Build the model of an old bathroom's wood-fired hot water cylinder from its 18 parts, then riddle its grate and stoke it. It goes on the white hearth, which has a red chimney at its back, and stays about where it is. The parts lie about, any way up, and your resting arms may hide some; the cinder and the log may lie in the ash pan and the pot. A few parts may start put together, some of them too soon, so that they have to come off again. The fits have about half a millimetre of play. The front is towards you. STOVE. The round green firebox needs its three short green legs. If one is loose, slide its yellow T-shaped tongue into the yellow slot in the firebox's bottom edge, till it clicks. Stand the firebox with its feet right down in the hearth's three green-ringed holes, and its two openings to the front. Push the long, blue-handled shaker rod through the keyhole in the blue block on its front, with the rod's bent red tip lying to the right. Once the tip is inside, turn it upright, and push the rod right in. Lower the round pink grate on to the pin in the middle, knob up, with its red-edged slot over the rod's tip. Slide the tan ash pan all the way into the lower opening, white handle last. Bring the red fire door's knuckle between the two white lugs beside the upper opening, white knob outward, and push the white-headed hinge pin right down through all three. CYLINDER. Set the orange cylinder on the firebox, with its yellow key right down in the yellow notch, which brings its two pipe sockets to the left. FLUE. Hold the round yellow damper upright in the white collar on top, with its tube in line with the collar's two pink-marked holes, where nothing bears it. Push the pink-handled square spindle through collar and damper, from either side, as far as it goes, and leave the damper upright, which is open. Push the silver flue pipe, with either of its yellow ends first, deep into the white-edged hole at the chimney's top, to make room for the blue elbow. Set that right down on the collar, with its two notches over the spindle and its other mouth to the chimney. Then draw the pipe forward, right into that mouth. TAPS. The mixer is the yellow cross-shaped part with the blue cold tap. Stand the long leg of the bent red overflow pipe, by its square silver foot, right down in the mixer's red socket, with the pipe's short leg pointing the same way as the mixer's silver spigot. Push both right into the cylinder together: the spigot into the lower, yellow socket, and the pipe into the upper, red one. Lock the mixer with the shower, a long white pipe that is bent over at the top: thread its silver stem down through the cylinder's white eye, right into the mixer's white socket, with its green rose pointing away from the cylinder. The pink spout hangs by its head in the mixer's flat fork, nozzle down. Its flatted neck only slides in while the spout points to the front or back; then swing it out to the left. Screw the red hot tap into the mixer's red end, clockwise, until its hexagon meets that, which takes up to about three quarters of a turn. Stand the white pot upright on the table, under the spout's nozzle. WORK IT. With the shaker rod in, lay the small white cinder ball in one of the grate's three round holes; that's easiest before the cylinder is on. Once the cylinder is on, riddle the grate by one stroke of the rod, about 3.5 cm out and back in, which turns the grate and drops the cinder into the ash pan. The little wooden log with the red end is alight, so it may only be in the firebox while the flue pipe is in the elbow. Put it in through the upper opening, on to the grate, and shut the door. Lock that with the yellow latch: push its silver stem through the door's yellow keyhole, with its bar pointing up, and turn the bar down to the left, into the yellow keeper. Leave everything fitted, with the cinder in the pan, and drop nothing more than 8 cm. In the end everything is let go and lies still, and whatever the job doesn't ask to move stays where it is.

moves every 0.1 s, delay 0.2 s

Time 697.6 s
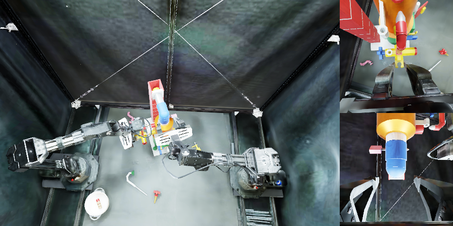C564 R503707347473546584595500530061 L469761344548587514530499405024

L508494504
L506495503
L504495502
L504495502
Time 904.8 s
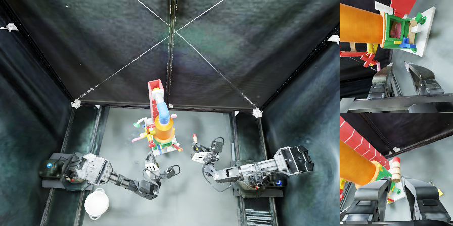C564 R544759337467545583415448494015 L488779328496535593527591467032

R504507501 L499494503
R504507501 L499496503
R504507501 L499495503
R504507502 L499495503
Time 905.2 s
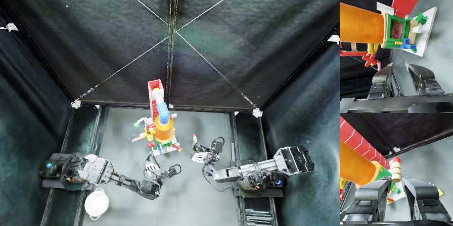C564 R544759337467545583415448494015 L488778328494535593527591468032

R504507502 L498496503
R504507501 L499495503
R504507501 L499495503
R504506501 L499495503
R504506501 L499496503
R504507501 L499496503
R504507501 L498495503
R504507501 L498495503
R504507501 L498496503
R508497491 L498497504502504499500
R513485482500500499500 L497497505503510499500
R514477473 L495496504503513498500
R509482479499499501500 L496493502502510498500
R502492474 L496493502502512498500
R497498466 L494493504503514498500
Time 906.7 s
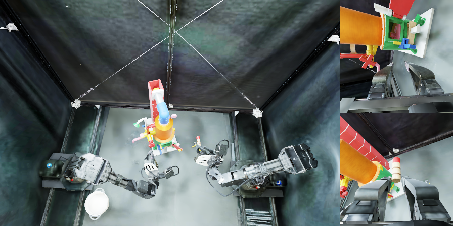C564 R548753332467545583415448494015 L488779329504533594524591467032

R495500463 L494493504504514498500
R486508468 L494494504504514498500
R478515474500501499500 L493494504504515499500
R475520477 L493494505503514499500
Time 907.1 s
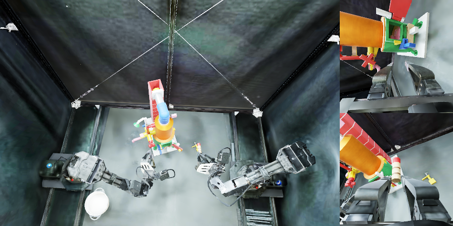C564 R546751322467545583415447494015 L487779330519531593521592466032

R472522484 L493495506504514499500
R469525491 L493494506504515498500
R469524496 L492495506504514498500
R469524503501501500500 L492496507504514499500
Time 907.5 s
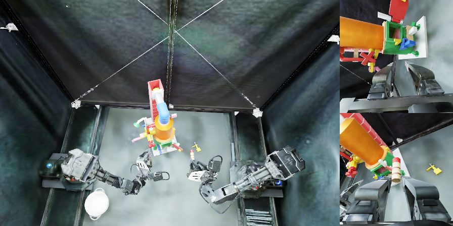C564 R537758315468545583414449495015 L485779331535527590516593466032

R469525507 L492496507504515499500
R471524509 L491496507503514499500
R471524512 L491497508503513499500
R471523515 L491497509504513499500
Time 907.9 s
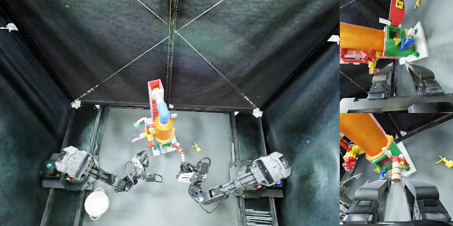C564 R527766316468545583414450494015 L484779332552523583511594467032

R473522515 L491498509504513500500
R483514510 L492498507503508500500
R486511509 L494498505502503500500
R486510509 L494498503
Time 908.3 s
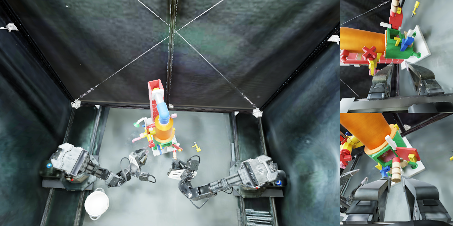C564 R517774321468545584414450494015 L483779334564520574507595469032

R487510511 L494499504
R489509510 L494499504
R491506508 L495499504
R493505506 L495499503
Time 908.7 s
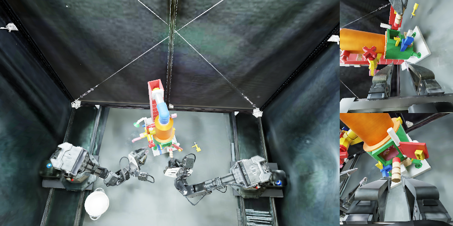C564 R513778324468545584414450494015 L483779334566519573506595469032

R494504506 L495498503
R494504506 L495498503
R494504506 L495498503
R496502505 L495498503
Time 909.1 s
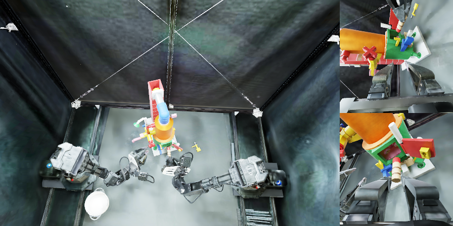C564 R510780326468545583414450494015 L483779334566519573506595469032

R499501502 L495498504
R501499500 L495499504
L496499503
L496499503
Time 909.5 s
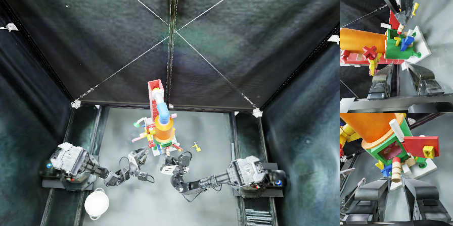C564 R509781327468545584414450494015 L482778334566519573507595469032

L496499503
L496499502
L496499503
L496500502
L497499502
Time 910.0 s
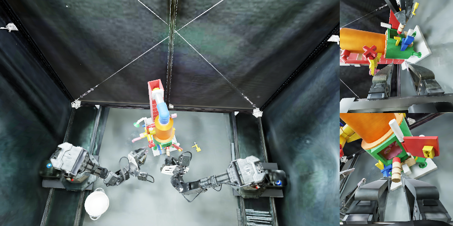C564 R509781327468545584414449495015 L482778334566519573506595470032

L498499502
L498499501
L497499502
L498499502
L498499502
L497499502
L497499502
L498499501
L498500501
L497499502
L498499502
R499498505500501499500 L498499501
R496495509 L498499501
R496495513 L498499501
R495495516 L497499502
R496496516500500500500 L498499502
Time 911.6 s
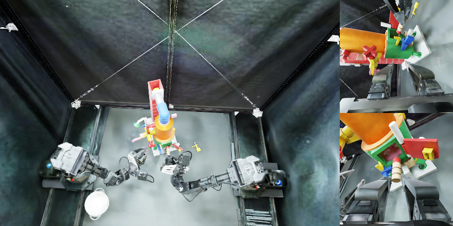C564 R509781328469545584414450495015 L482778334566519573506595470032

R497496517 L497499502
R498497517 L498499501
R499498516 L498499501
R499500512 L498499502
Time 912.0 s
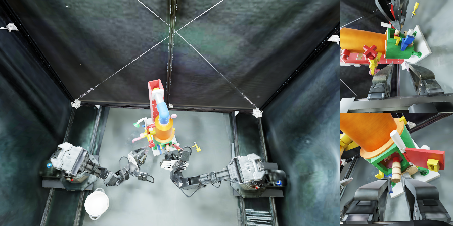C564 R509780333469545584414449496015 L482778334566519573506595470032

R499500510 L498499502
R499501510 L497500502
R500501508 L498499502
R500501508 L498499502
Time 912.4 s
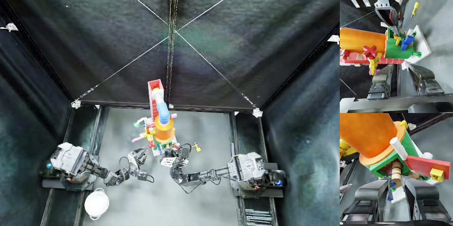C564 R509779336469545584414449496015 L482778334566519573506595470032

R499502508 L498499501
R499502507 L497499501
R499503504 L498499502
R499503502 L498499502
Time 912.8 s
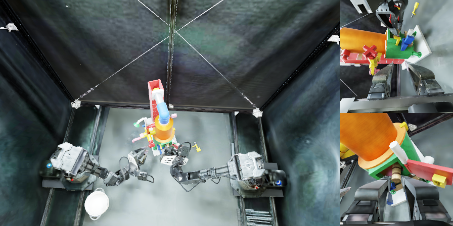C564 R508780339469545584414449496015 L482778334566519573506595470032

R499502502 L497500502
R499503501 L498499501
R498502501 L498499501
R498502501 L497500502
R499503501 L498499501
R499503502 L498499501
R499503502 L497499502
R499503501 L498499502
R498502501 L498499502
R499503502 L498499502
R498502501 L498499501
R499503501 L498499502
R498503502 L498499502
R498502503 L498499502
R497504503 L498499501
R496505504 L498499501
R496506505 L498499502
R496505505 L498499502
R497504503 L498499501
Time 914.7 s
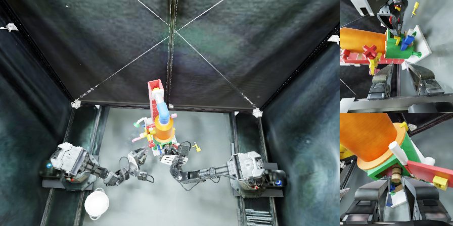C564 R508780339469545584414449495015 L482778334566519573507595470032

R498502501 L498499501
R498502501 L498499502
R498502502 L497499502
R498502502 L498499502
R498502502 L498499502
R498502501 L498498501
R498502501 L498499501
R498502502 L498499501
R498502501 L498499502
R498501501 L498499502
R498502501 L498499501
R498502502 L498499501
R499502502 L498499501
R499502501 L498499502
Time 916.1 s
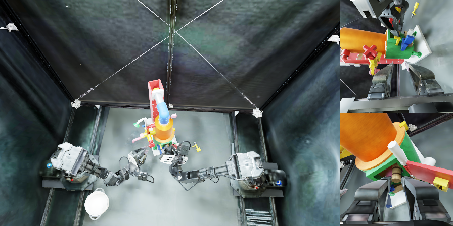C564 R508781340469545584414450495015 L482778334566519573507595470032

R500502502 L498499502
L498499501
R500502501 L498499502
R500502502 L498499502
L498499501
R500501501500501499514 L498499502
R500501501500501499509 L498499502
R501501502 L498499502
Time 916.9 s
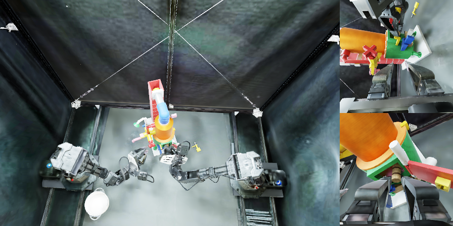C564 R508780340469544584414449495017 L482778334566519573507595470032

R503504501 L497499502
R503504501 L497499502
R503504501 L498499501
R504504496 L498499502
R504504491499500499500 L498499501
R504503488 L498499501
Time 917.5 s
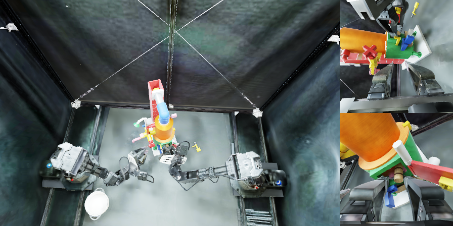C564 R507780340469544584414449495024 L482778334566519573507595470032

R503501487 L498499501
R503501489 L498499502
R502501490502499494476 L498499501
R502502490504499488476 L498499501
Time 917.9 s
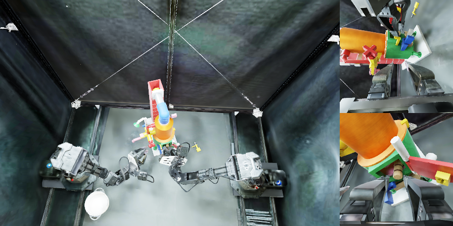C564 R507781338469545584414449496024 L482778334566519573507595470032

R501500490505499483490 L498499501
R500498491506499481500 L498499501
R501498493507500480500 L498500501
R500498493507500480500 L498499501
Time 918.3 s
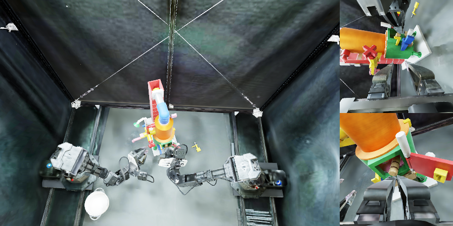C564 R508781336476545586407464493000 L482778334566519573507595470032

R500497493507500480500 L498499502
R500497493507500480500 L498499502
R501496494504500488500 L498499502
R501495496502500496500 L498500501
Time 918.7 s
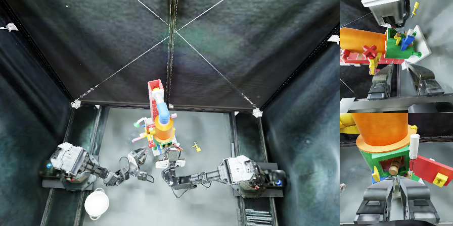C564 R509781336488543590401491491000 L482778334566519573507595470032

R500496496 L497500502
R500496496 L498499501
R499497496 L498499501
R499496496 L498499502
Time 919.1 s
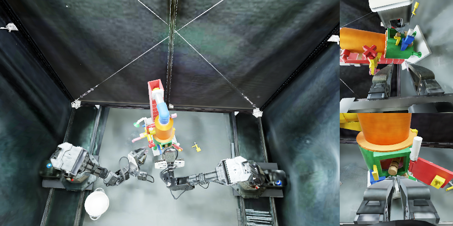C564 R510781336492541591400499492000 L482778334566519573507595470032

R499496495 L498499501
R499496496 L498499501
R499497496 L498499501
R499496495 L498499502
R499497496 L498499501
R499496496 L498499501
R499497496 L498500501
R498496495 L498500502
R499497496 L498500502
R499496496 L498500501
R499497495 L498499501
R499497496 L498500502
R496493501 L498500502
R493489507 L498500501
R494490510
R496492511 L499500501
R498493508 L498500501
R499494507
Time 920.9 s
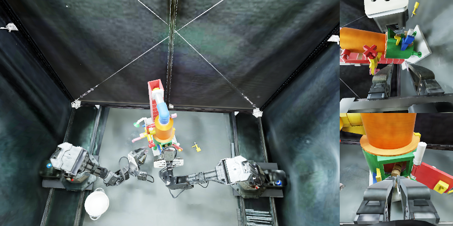C564 R508779338492541591400500491000 L482778334566519573507595470032

R498494507 L498500502
R499494507 L498499502
R501496504
R502499500
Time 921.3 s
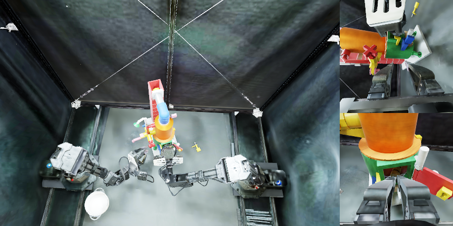C564 R508779340492541591400499491000 L482778334566519573507595470032

R501499499
R502498500
R502498500
R502499500
R502499500
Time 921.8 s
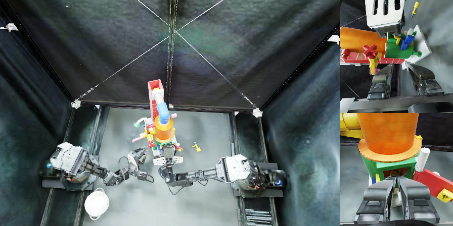C564 R507779341491541591400499491000 L482778334566519573506595470032

R502499500
R502498500
R502498500
R503498500
R502499500
R502498500
R502498500
R502498500
R503499500
R502498500
R502498499
R502499499
R502498503
R502497507
R502497508
R503497510
R503497510
R503496509
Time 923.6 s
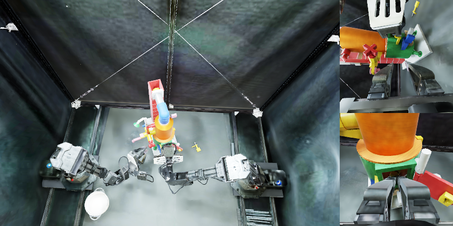C564 R508780342491541591400499491000 L481778334565519573507595470032

R502497505
R501499501
R501498499
R501497499
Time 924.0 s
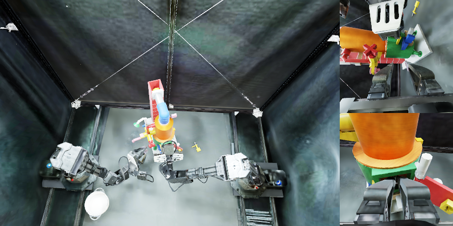C564 R508780344491541591400499491000 L481778334565519573507595470032

R501498499
R501497499
R501498500
R501498499
R501498499
R501498500
R501498500
R501497500
R501498499
R501498500
R500497499
R501500485
R500501471500501500500
R502489464499497498500
R502476465498494497500
R504455475496490497500
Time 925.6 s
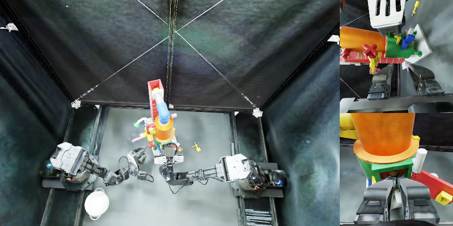C564 R509780342493541591400499492000 L481778334565518573507595470032

R506444483495487496500
R507439490494484495500
R509440493493483494500
R511448496493482494500
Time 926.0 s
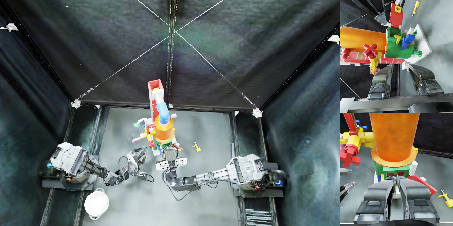C564 R509764332483546587402504479000 L481778334565518573507595470032

R513455498493482494500
R514466504493482494500
R515475506492481494500
R515488509492481494500
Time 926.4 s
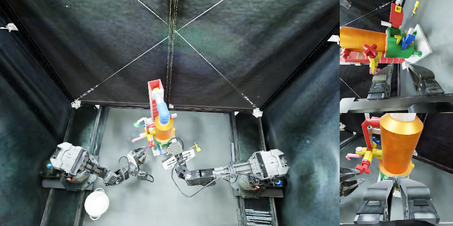C564 R513745331468555577410509457000 L481778334565518573507595470032

R515498510492481494500
R514512510492481493500
R514520510492481494500
R514531510492482494500
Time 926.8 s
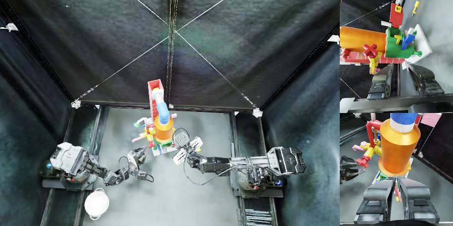C564 R519740334456564563425512435000 L481778334565518573507595470032

R512537509492484495500
R508532505494488496500
R506534503494490497500
R505539503495490496500
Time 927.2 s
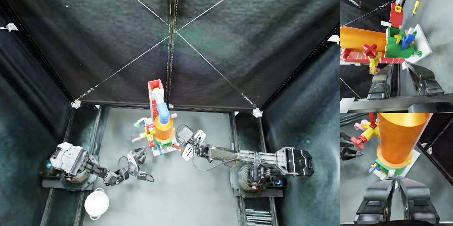C564 R524749338450572547441512420000 L481778334565518573507595470032

R505541504495490496500
R504534503495493497500
R502529501496495498500
R502528500496495498500
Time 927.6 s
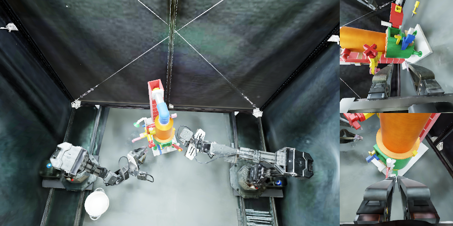C564 R527761340448577537453510412000 L481778334565518573507595470032

R502527500496496498500
R501523502497497498500
R501520501497498498500
R500517500498498499500
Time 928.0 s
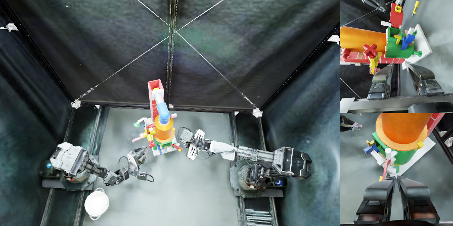C564 R528768340447579532459509409000 L481778334565518573507595470032

R500515500498498499500
R499514500
R500514500498499499500
R499509500
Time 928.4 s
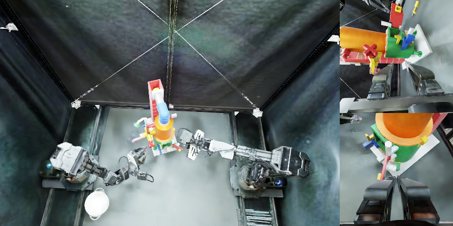C564 R529772340447580529462508408000 L481778334565518573507595470032

R497505500
R497504500
R497503500
R496503500
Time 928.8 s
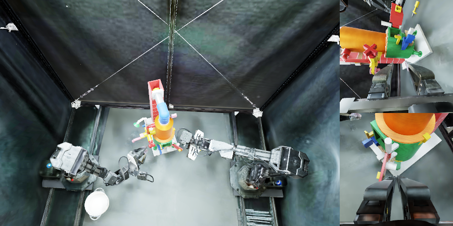C564 R529774340448580528462508408000 L481778334565518573507595470032

R496503500
R496503500
R496503501
R496503500
R496502500
R496502500
R496502501
R496502500
R496502501
R496502501
R493503490
R489503479
R482503472499498501500
R477502471
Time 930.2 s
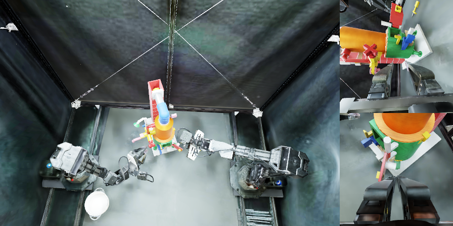C564 R529774339448581529461508408000 L481778334565519573507595470032

R472501477
R469500482
R466501488
R464500492
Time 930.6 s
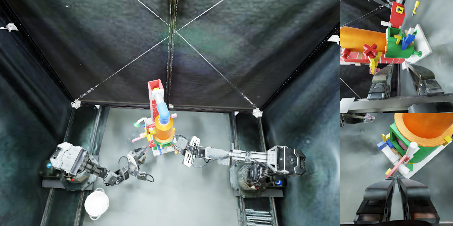C564 R523774331448580528462507408000 L481778334565519573507595470032

R475500496
R478500500499500501500
R478500504
R480501504
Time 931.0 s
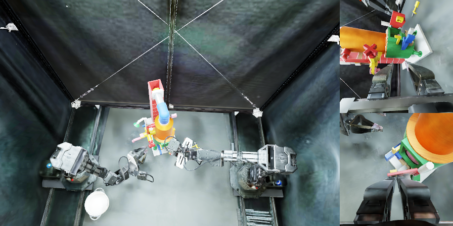C564 R514774330448580528462508408000 L481778334565519573507595470032

R483501506
R485501507
R486499508499501501500
R490500505
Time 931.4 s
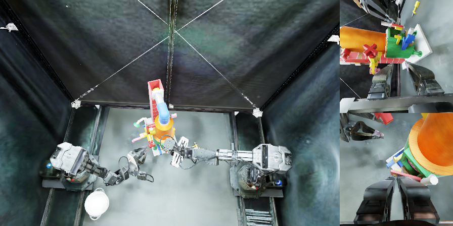C564 R509775332447580528463507408000 L481778334565519573507595470032

R491500504
R490500506
R489500507
R490499506
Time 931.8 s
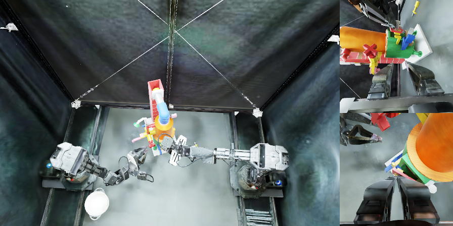C564 R507775333448581528462507408000 L481778334565519573507595470032

R493500502
R494499499
R495499499
R495499499
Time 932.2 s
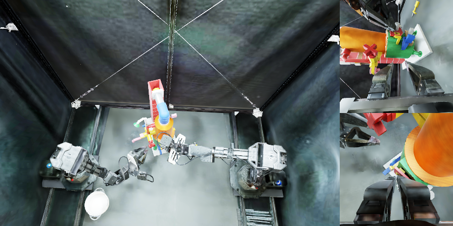C564 R505775335448581528462507408000 L481778334565518573507595470032

R495499499
R495499499
R495499499
R496500500
R496500499
R496500499
R496500500
R496500500
R496499499
R496500499
R496499499
R496500499
R496500499
R496500499
R496500500
R497500499
R496500499
R496500499
R495500501
R495499504
R494499505
R492500505
R494500502
R497500500
R497500500
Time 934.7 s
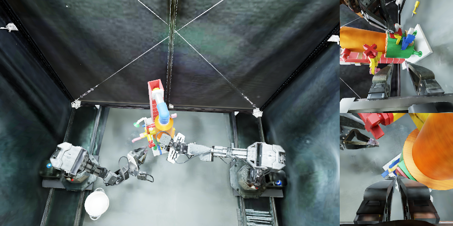C564 R505775336448581528462507408000 L481778334565518573507595470032

R497499500
R497500500
R497500500
R497498500
R497500500
R497499500
R497500500
R497499500
R497500500
R497500500
R497500500
R497498500
R497500500
R503496488501499500500
R509492477501499499500
R511493474503494496540
R510497477506488493540
R510501485508485491529
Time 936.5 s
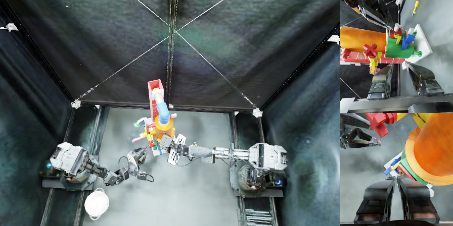C564 R506773334448581529461508408000 L481778334565518573507595470032

R511503489509483490509
R512504490510483490500
R512504492510483490500
R512505492510482490500
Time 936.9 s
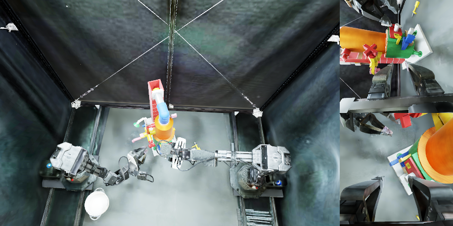C564 R509772329453583528481522404039 L481778334565518573507595470032

R513506493510482489500
R515507495510483489500
R516509495510483489500
R516509496510483490500
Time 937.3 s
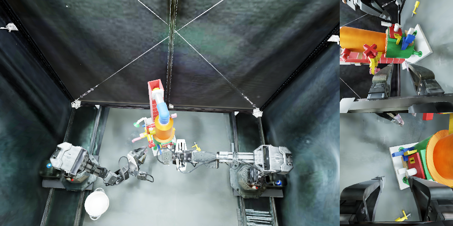C564 R513773328458586529506535406039 L481778334565518573507595470032

R516510497510483490500
R516510498510483490500
R517511499509483490500
R517512500510483489500
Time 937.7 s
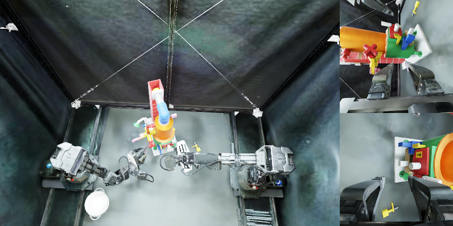C564 R519775328463587532530544415039 L481778334565518573507595470032

R518512500510483489500
R519513500510482489500
R519513501509482489500
R518513502509482490500
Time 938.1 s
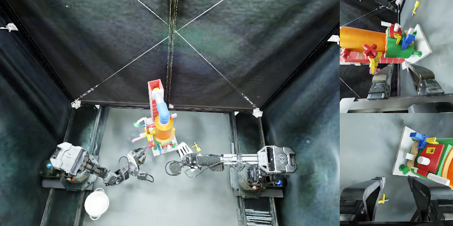C564 R524778329467587536553549430039 L481778334565519573507595470032

R519514502510483490500
R519515503510483490500
R520515503510482489500
R520516502510482489500
